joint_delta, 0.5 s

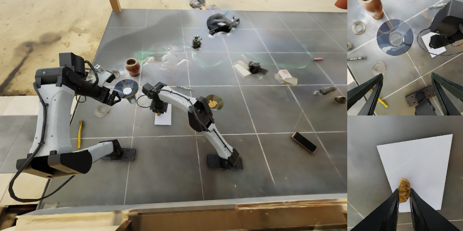R joints 55 145 130 -72 0 61, 286 102 27, 3 5 -100, -10 -99 -6, 24. L joints 12 66 80 -81 15 31, 234 316 261, 42 -18 -89, -38 -92 1, 98. Camera -95 1 750, 45 1 -89, 7 -100 3

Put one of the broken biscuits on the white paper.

R500496491503500499511 L500500500500500500501
